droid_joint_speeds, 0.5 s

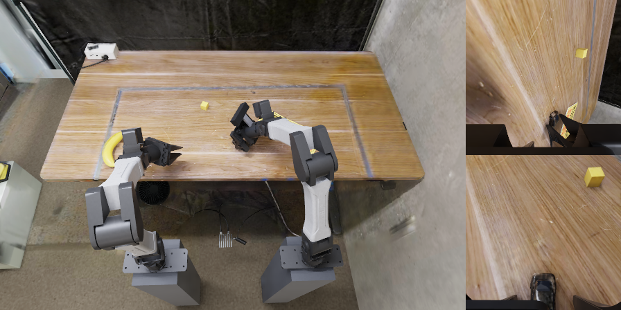R joints 17 122 80 -12 -30 -36, 454 -45 18, 35 63 -69, 89 -46 3, 70. L joints 9 83 43 -8 30 -69, 351 185 111, 65 -40 -64, 61 -21 76, 23. Camera -195 25 965, 52 -3 -85, -3 -100 2

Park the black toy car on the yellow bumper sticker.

[0.01, -0.01, 0.02, -0.05, 0.00, -0.01, 1.00, 0.00, 0.00, 0.00, 0.00, 0.00, 0.00, 0.68]
